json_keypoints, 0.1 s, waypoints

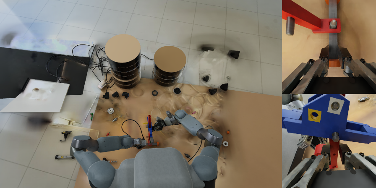R 323 -29 129, -30 86 -41, 81 0 -58, 18. L 222 13 17, 0 -51 -86, -100 0 0, 18. Camera 66 52 1517, 40 -2 -92, -5 -100 0
{"right": {"points": [358.1, -132.4, 177.5, 307.2, -28.7, 139.8, 338.0, -28.6, 117.6]}, "left": {"points": [222.2, 73.9, 120.0, 203.3, 12.8, 16.7, 241.3, 12.7, 16.7]}}

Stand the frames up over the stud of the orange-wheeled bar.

{"right": {"points": [358.2, -132.3, 172.9, 314.5, -28.8, 129.5, 330.6, -28.8, 117.7]}, "left": {"points": [221.0, 73.9, 120.0, 211.9, 12.6, 16.7, 231.9, 12.9, 16.7]}}
